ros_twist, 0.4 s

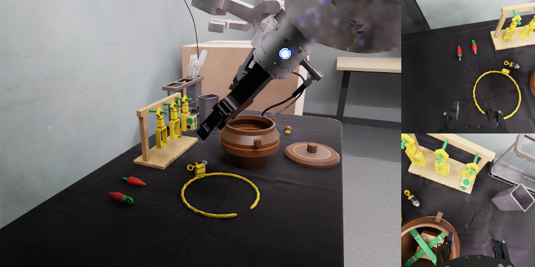R 548 -67 178, 50 0 -87, 36 -91 21, 61. L 453 285 202, 64 -7 -76, -11 -99 0, 49. Camera 275 695 364, 42 -83 -37, -90 -44 -2

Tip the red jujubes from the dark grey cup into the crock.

right_twist: {linear: {x: 0.065, y: -0.069, z: -0.002}, angular: {x: 0.11, y: -0.44, z: -0.56}}
right_gripper: {position: 0.070}
left_twist: {linear: {x: 0.000, y: 0.000, z: 0.000}, angular: {x: 0.00, y: 0.00, z: 0.00}}
left_gripper: {position: 0.049}
